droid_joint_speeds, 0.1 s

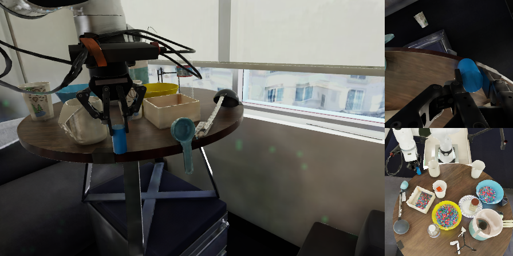R joints 16 -37 -43 -145 -26 115 -68, 340 -205 58, 0 0 -100, -86 51 0, 29. Camera 55 -603 234, 76 54 -36, 57 -82 -3

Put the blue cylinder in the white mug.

[0.02, -0.09, 0.12, 0.16, 0.07, -0.25, 0.02, 0.99]
